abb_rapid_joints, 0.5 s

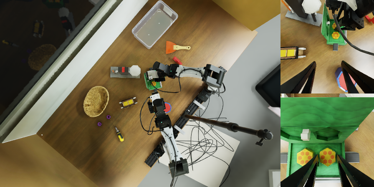R joints 21 105 60 -18 -14 -26, 369 -56 54, 31 39 -87, 77 -63 0, 43. L joints -35 70 45 -30 -1 0, 262 74 147, 47 -32 -82, -56 -83 0, 57. Camera 314 157 1424, 4 -5 -100, -77 -64 0
T_ROB_R: MoveAbsJ [21.1,105.3,60.0,-17.5,-13.8,-25.7], vmax, fine, tool0;
T_ROB_R: g_MoveTo 43.0;
T_ROB_L: MoveAbsJ [-34.7,70.2,44.9,-30.3,-0.7,-0.1], vmax, fine, tool0;
T_ROB_L: g_MoveTo 56.9;

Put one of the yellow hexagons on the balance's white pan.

T_ROB_R: MoveAbsJ [21.1,102.2,60.0,-17.7,-13.8,-25.6], vmax, fine, tool0;
T_ROB_R: g_MoveTo 0.0;
T_ROB_L: g_MoveTo 57.7;
